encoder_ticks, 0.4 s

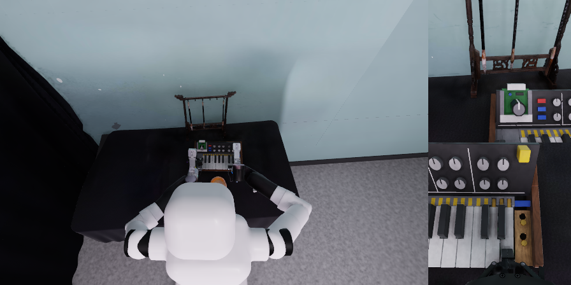R joints 42 36 -64 -96 100 27 -64, 505 -146 43, 58 -1 -81, -3 -100 -1, 0. L joints -24 22 52 -89 -50 15 47, 554 90 73, 90 -3 -43, -3 -100 0, 0. Camera -148 -30 1257, 57 1 -82, -1 -100 -1
2531,2457,1323,957,3184,2351,1322,0,1773,2296,2637,1032,1478,2216,2577,0

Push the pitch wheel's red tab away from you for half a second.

2531,2457,1323,957,3184,2351,1322,0,1822,2331,2642,939,1481,2223,2622,0
